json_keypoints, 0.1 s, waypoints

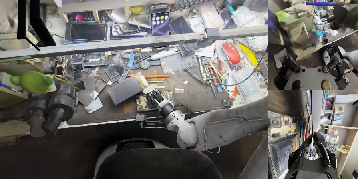R 390 -54 58, 80 53 -28, 24 14 96, 4. L 250 459 270, 75 -28 -60, -35 -94 0, 120. Camera 203 9 836, 23 -1 -97, -4 -100 0
{"right": {"points": [294.3, -117.7, 91.6, 387.2, -55.4, 46.5, 393.1, -52.0, 69.9]}, "left": {"points": [159.5, 492.4, 342.0, 225.7, 393.3, 270.4, 274.0, 524.9, 270.3]}}

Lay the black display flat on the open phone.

{"right": {"points": [268.0, -134.2, 83.0, 367.0, -80.5, 40.5, 372.1, -78.3, 59.7]}}
